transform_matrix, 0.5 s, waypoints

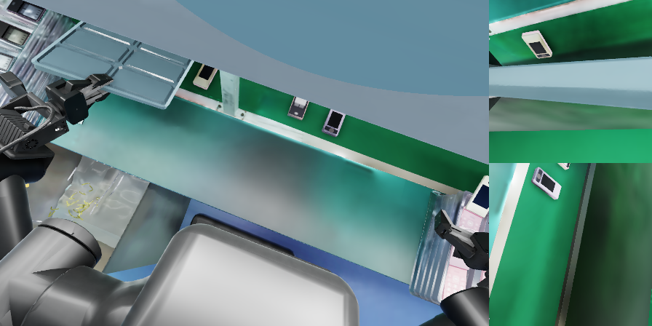R 356 -406 262, 77 21 -60, 26 -96 0, 107. L 349 456 256, 86 -23 -46, 44 -12 89, 16. Camera 162 23 850, 20 8 -98, 36 -93 0
right matrix: 0.576 0.264 0.774 0.356 0.157 -0.965 0.211 -0.406 0.802 0.000 -0.597 0.262; gripper: 0.107
left matrix: 0.258 0.442 0.859 0.349 0.966 -0.117 -0.230 0.456 -0.001 0.890 -0.457 0.256; gripper: 0.016

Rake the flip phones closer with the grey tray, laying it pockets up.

right matrix: 0.576 0.264 0.774 0.356 0.158 -0.965 0.211 -0.406 0.802 0.001 -0.597 0.262
left matrix: 0.266 0.349 0.899 0.315 0.940 -0.299 -0.163 0.486 0.212 0.888 -0.407 0.244; gripper: 0.000
